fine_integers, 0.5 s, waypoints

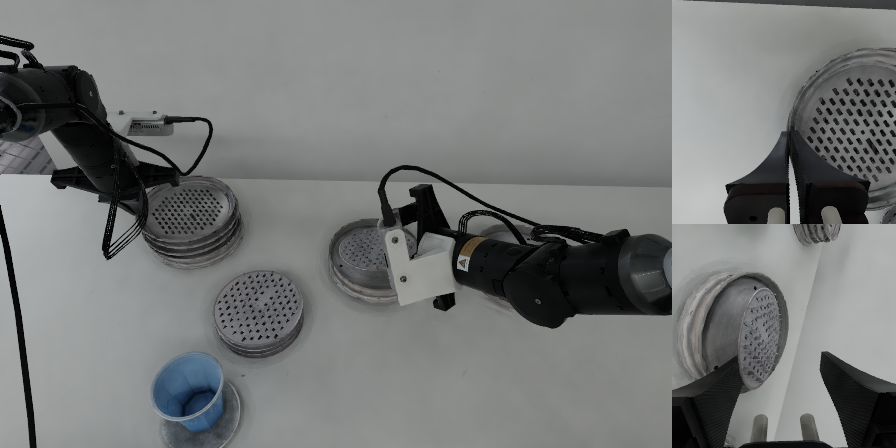R 395 -57 90, 71 45 -53, 45 28 85, 74. L 475 340 71, 26 3 -97, 8 -100 -1, 2. Camera 23 48 496, 70 -3 -71, -1 -100 3
39513,-5713,8991,11602,21076,11643,7439,47507,34025,7113,-30946,-1301,-4117,161

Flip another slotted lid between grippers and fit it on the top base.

39877,-5429,8609,11938,21679,10906,7650,47450,33998,7808,-30946,-1295,-4096,0
